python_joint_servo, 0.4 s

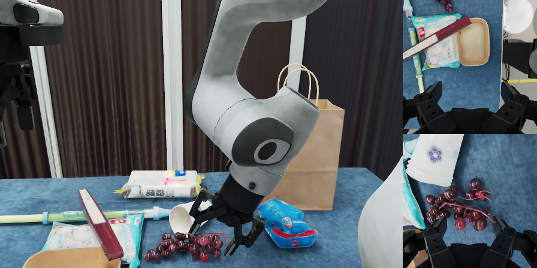R joints 22 11 2 -149 82 159 -87, 396 -65 47, 10 44 -89, -20 -87 -45, 68. L joints 0 -39 0 -154 -1 112 44, 325 244 296, -3 -1 -100, -100 -1 3, 85. Camera -186 -27 462, 95 -3 -32, -3 -100 0
right.servo_j([0.377, 0.188, 0.040, -2.608, 1.439, 2.779, -1.515])
right.gripper.move(0.068)
left.servo_j([-0.007, -0.689, -0.002, -2.685, -0.010, 1.959, 0.770])
left.gripper.move(0.085)

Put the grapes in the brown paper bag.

right.servo_j([0.378, 0.198, 0.044, -2.601, 1.456, 2.782, -1.530])
